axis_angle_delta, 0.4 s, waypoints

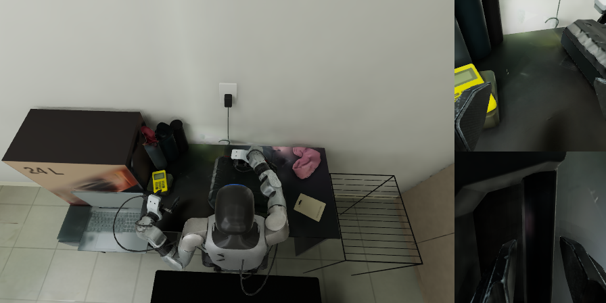R 395 -41 27, 18 24 -95, 98 -11 16, 34. L 166 286 144, 89 -36 -26, -36 -93 6, 82. Camera -191 12 1146, 50 3 -87, 4 -100 -1

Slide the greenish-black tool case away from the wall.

right position: 0.1 0.2 0.0; rotation: -0.21 -0.80 0.57 1.1; gripper: 3.5
left position: 0.0 0.0 0.0
